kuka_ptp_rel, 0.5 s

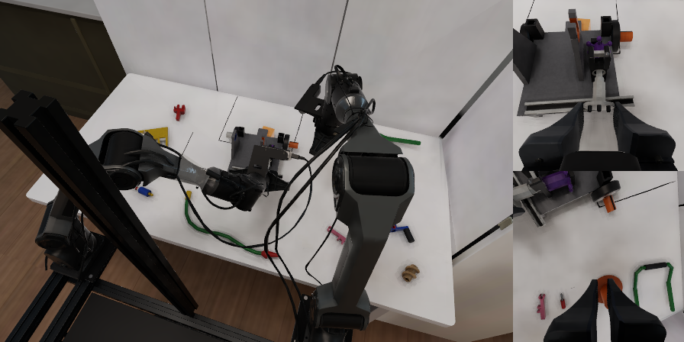R joints 14 106 -86 -3 61 -57, 406 -215 173, 22 2 -98, 93 -31 20, 12. L joints -67 129 -84 64 50 -111, 325 -73 72, 71 0 -70, 0 -100 1, 35. Camera -159 -195 799, 55 16 -82, 29 -96 0

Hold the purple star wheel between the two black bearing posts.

R: GRIP(11.3)
L: PTP_REL {A1 1.57, A2 0.55, A3 -1.58, A4 -0.57, A5 -0.64, A6 1.92}
L: GRIP(0.0)
